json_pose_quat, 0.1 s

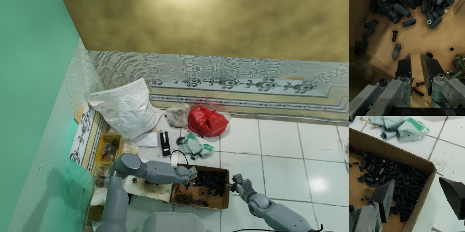R 396 -311 222, 58 27 -77, 42 -91 0, 59. L 395 -60 72, 11 -15 -98, -86 -51 -1, 13. Camera 53 -2 1568, 49 3 -87, 5 -100 0
{"right": {"position": [0.396, -0.311, 0.222], "rotation": [0.075, -0.918, -0.203, -0.333], "gripper": 0.059}, "left": {"position": [0.395, -0.060, 0.072], "rotation": [0.039, 0.864, -0.495, 0.084], "gripper": 0.013}}

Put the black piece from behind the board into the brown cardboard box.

{"right": {"gripper": 0.060}, "left": {"position": [0.402, -0.054, 0.064], "rotation": [0.037, 0.829, -0.554, 0.068], "gripper": 0.019}}
